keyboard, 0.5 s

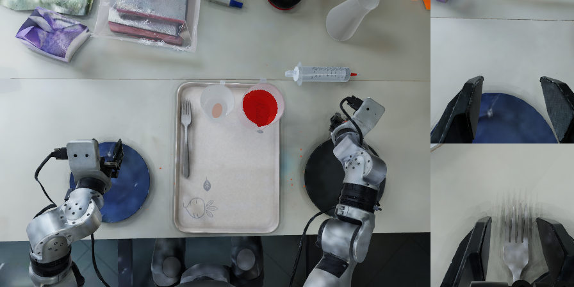R 363 704 97, 32 82 47, 83 -1 -55, 38. L -205 615 33, 1 65 76, 100 -1 -1, 49. Camera 722, 5 100 5, 100 -5 0

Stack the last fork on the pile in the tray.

R> a42 f1 w17 i2 q15 l1 x1
